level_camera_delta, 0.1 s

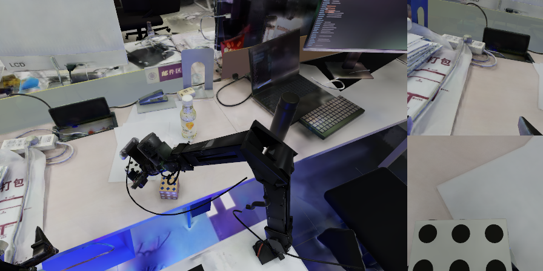R -213 665 437, -65 69 30, 43 1 90, 56. L -437 593 186, -44 13 89, 88 -15 45, 88. Camera 750, 1 75 66, 100 -1 0

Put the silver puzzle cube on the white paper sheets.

R474499474501493500459 L500500500
